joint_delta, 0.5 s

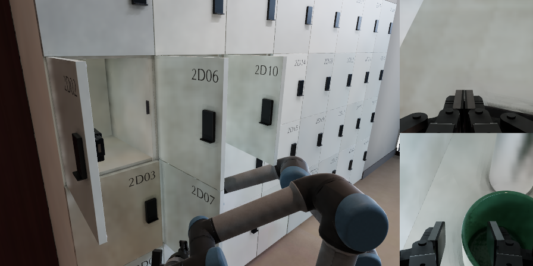R joints -147 -47 73 -157 -101 13, 690 298 97, 64 18 -74, 28 -96 0, 34. L joints -126 -95 118 -89 -152 26, 286 497 203, 60 -67 -43, 29 -32 90, 1. Camera -333 959 888, 73 -62 -30, -65 -76 0

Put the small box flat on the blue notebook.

R440339713394606561541 L500500500500500500499
